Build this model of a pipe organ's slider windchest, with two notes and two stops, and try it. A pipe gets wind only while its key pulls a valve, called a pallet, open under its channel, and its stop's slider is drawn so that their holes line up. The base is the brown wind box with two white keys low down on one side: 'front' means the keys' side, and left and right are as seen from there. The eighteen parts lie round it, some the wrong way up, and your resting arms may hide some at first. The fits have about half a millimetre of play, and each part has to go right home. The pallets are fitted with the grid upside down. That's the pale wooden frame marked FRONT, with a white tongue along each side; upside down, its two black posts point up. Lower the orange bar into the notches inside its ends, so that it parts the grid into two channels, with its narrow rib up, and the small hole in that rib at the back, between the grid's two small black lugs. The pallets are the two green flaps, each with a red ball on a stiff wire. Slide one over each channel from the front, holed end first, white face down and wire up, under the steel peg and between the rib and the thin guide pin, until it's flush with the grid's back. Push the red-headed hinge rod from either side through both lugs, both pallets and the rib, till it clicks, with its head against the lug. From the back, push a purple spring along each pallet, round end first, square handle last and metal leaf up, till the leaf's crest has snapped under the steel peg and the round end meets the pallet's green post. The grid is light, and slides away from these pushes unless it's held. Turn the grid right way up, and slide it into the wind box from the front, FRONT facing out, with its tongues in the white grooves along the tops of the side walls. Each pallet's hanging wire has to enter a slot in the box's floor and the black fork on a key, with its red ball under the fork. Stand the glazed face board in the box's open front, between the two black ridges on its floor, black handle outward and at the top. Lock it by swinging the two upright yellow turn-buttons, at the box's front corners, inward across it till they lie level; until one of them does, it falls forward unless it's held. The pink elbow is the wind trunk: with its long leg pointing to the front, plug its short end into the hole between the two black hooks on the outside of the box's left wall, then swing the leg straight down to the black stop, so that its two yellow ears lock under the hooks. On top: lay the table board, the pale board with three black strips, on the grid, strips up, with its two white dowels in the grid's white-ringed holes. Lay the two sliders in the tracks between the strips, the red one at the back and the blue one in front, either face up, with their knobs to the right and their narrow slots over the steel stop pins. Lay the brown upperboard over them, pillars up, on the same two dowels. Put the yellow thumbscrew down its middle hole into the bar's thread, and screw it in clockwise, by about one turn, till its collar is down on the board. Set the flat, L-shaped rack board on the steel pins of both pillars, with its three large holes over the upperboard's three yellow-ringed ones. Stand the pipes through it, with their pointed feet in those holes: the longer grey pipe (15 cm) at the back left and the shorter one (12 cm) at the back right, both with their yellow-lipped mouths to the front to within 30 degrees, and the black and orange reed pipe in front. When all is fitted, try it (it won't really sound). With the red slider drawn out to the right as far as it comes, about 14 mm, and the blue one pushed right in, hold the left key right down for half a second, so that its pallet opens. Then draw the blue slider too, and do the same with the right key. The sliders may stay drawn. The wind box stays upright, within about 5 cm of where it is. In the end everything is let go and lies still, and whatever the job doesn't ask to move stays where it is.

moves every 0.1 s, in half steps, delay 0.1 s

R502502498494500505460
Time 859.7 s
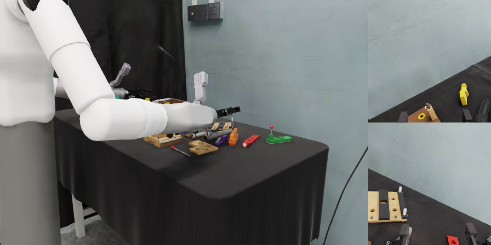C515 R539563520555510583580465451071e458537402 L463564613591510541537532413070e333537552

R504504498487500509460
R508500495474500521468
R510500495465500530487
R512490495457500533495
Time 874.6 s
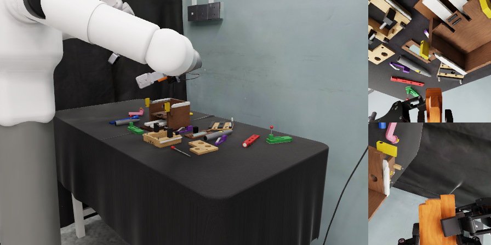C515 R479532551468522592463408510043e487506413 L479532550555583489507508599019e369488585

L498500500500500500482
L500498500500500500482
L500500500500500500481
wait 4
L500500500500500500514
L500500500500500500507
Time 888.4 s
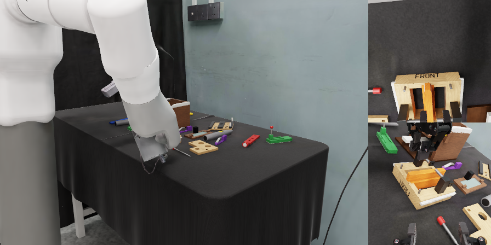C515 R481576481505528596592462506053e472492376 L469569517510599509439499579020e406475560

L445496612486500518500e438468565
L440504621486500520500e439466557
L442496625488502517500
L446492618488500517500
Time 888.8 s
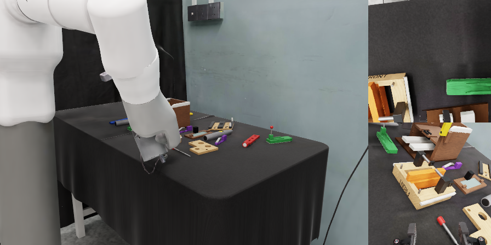C515 R481576481505528596592462506053e472492376 L456568539496600497442500581020e394471572

L445490610488500517500
L458502583491498515500e475484515
L468516560493498511500e494488503
L479526530497502506500
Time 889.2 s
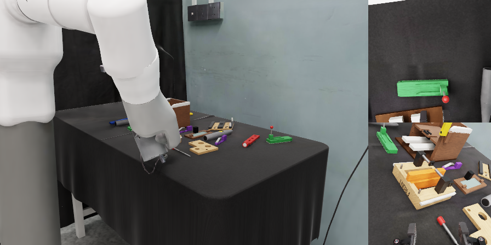C515 R481576481505528596592462506053e472492376 L447569556485598489442500582020e388470577

L487532513498500504500
L492520503
L498508500
hold
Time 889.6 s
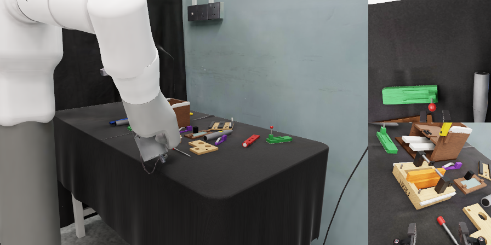C515 R481576481505528596592462506053e472492376 L445573558483598489442500582020e388471577

hold
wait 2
L500514496
L497530494
L495538492
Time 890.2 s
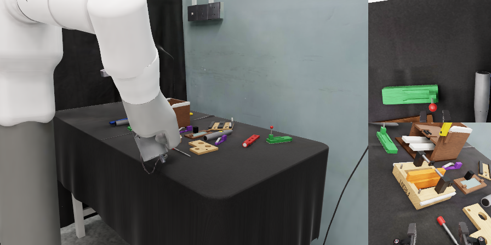C515 R481576481505528596592462506053e472492376 L446575557484598489442500582020e388472577

L493536495498500502500
L495530494
L496524496
L496520496
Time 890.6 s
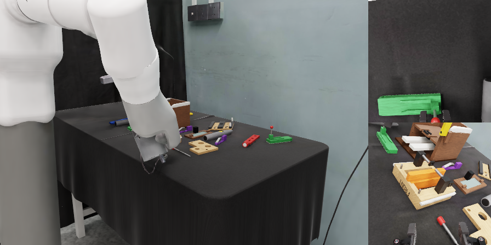C515 R481576481505528596592462506053e472492376 L445581556483598488443500582020e389476576

L496516498
L498512498
L498512500
L498514500
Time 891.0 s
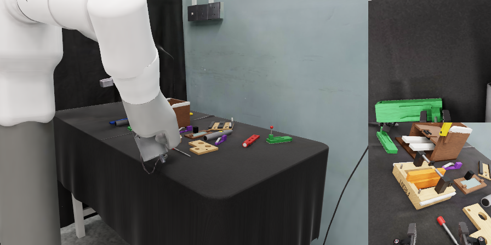C515 R481576481505528596592462506053e472492376 L444585556483598488443500582020e390478576

L496516498
L498510498
L498504500500498500480
L500500502500498500480
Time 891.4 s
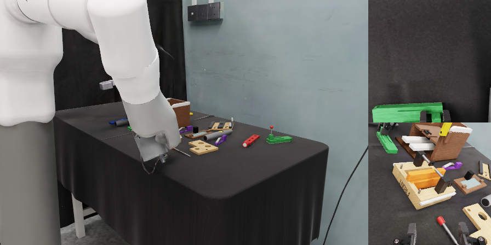C515 R481576481505528596592462506053e472492376 L444586556483598488442500582012e390479576

L500500500500500500489
L500500500500500500490
L498500500500500500490
L498500500500500500490
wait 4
R500498504501496494477 L500480500
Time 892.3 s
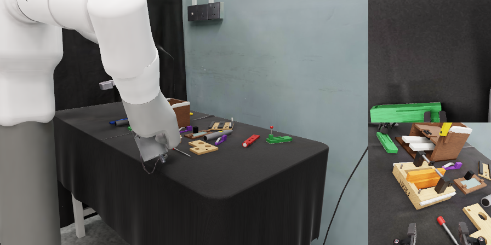C515 R481576481505528596592462506053e472492376 L444587556483598488442500582011e389478576

R501498508505492485476 L500460498
R505494514507484473484 L505442487500482500490
R506494517510476463500 L505434475500466500490
R512492521513472452500 L507448455500454500490
